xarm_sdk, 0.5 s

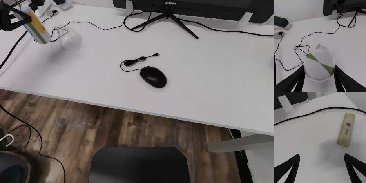R 567 -552 88, 68 -35 -64, -49 -87 -5, 85. L 615 393 168, 74 -40 -53, -47 -88 1, 52. Base. Camera 219 25 388, 50 -1 -87, 1 -100 1
right.set_servo_cartesian([566.9, -551.8, 87.9, -175.7, -50.1, -32.8])
right.set_gripper_position(726)
left.set_servo_cartesian([614.8, 392.6, 167.7, 178.6, -57.8, -26.9])
left.set_gripper_position(446)
base.move(0.0, 0.0, 0.0)

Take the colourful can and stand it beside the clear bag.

right.set_servo_cartesian([565.4, -601.3, 71.6, -177.8, -45.0, -43.5])
right.set_gripper_position(724)
left.set_servo_cartesian([614.6, 408.4, 135.4, 179.1, -58.0, -26.1])
left.set_gripper_position(97)
